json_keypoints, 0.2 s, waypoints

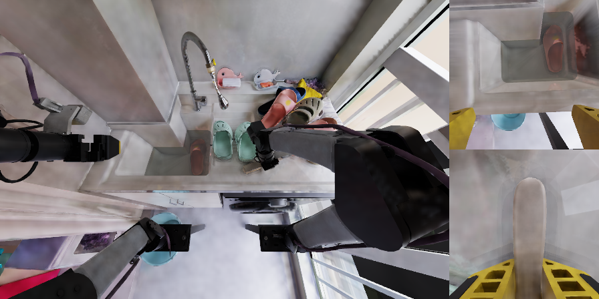R 289 -197 19, 12 -36 -93, -95 -31 0, 19. L 232 357 249, 49 -1 -87, -1 -100 1, 94. Camera 53 -1 556, 49 0 -87, 0 -100 0
{"right": {"points": [274.9, -154.8, 130.0, 308.1, -191.3, 18.8, 270.6, -203.6, 18.7]}, "left": {"points": [172.8, 357.9, 353.3, 231.4, 299.7, 249.3, 232.5, 413.5, 248.5]}}

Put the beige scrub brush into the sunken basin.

{"right": {"points": [274.0, -152.6, 143.0, 298.1, -193.0, 32.2, 279.1, -199.2, 32.1]}, "left": {"points": [172.8, 358.0, 353.3, 231.5, 299.6, 249.4, 232.5, 413.6, 248.5]}}
